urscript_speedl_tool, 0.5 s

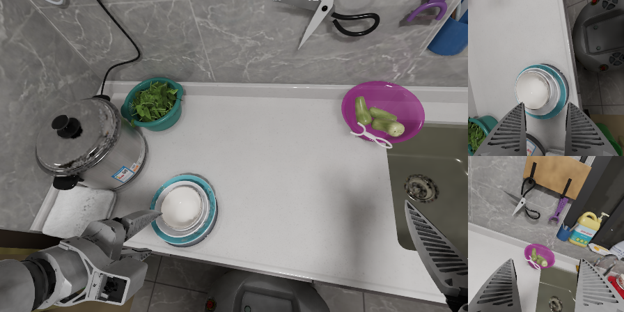R 256 325 58, 22 37 90, 93 -35 -8, 118. L -265 503 57, 8 94 34, -31 34 -89, 79. Camera 694, -13 90 42, 99 15 0

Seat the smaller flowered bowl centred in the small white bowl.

halt
